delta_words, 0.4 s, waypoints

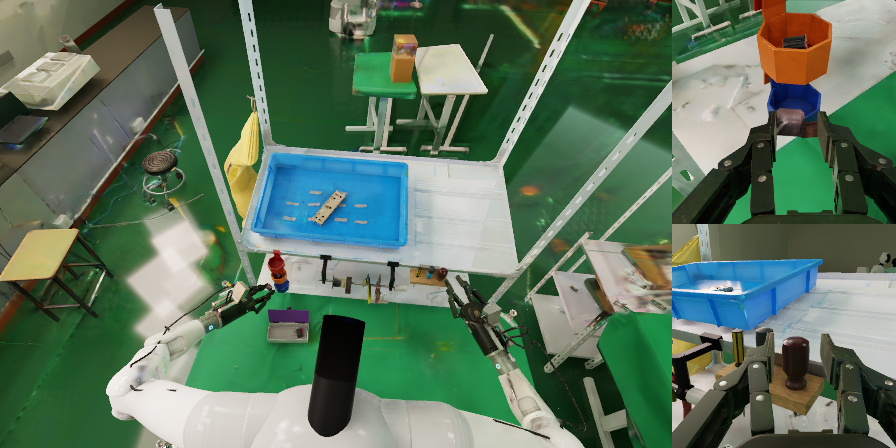R 405 957 578, -38 -14 92, 93 -4 38, 38. L -226 1172 659, 62 37 69, 74 1 -67, 33. Camera 1281, 2 76 65, 100 -3 0

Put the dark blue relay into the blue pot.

R right 0 open 1 L right 20 down 1 away 23 tipaway 0 close 33
